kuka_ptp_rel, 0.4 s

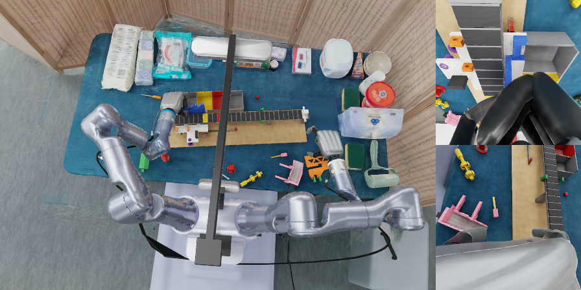R joints 10 -54 5 -111 -86 64 -7, 312 -329 166, 14 54 -83, 96 13 24, 69, tips -16 86 133, -23 146 134, -28 81 85, -45 82 78, -63 85 73. L joints -64 -74 -7 -115 5 75 32, 428 165 121, 8 -50 -86, 99 15 0, 7, tips -6 95 112, 14 110 142, 16 84 79, 34 89 74, 51 87 66. Camera -70 -10 1304, 29 3 -96, 9 -100 0

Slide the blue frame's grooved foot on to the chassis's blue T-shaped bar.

R: GRIP(75.0)
L: PTP_REL {A1 1.55, A2 1.40, A3 0.89, A4 -0.33, A5 1.95, A6 -1.14, A7 -0.79}
L: GRIP(0.0)
